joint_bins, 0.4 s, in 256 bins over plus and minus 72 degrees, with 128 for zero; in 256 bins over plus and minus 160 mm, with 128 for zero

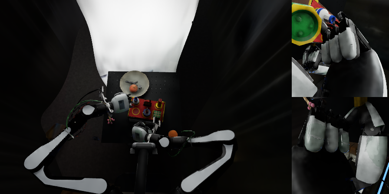R joints -38 -72 34 -120 -15 -10, 309 18 31, 20 -3 -98, -15 -99 0, 0, tips 41 83 64, 42 62 71, 23 76 1, 39 72 -12, 53 71 -25. L joints 13 -39 52 101 -33 6, 427 154 154, 5 -6 -100, 26 -96 7, 65, tips 31 -117 78, 35 -30 88, 15 -76 10, 30 -76 -4, 44 -76 -15. Camera 64 6 1184, 37 0 -93, 3 -100 1

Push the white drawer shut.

129 129 128 125 131 133 0 128 128 128 128 128 128 128 128 128 128 128 128 128 128 128 121 107 149 139 79 137 55 128 128 128 128 128 128 128 128 128 128 128 128 128 128 128
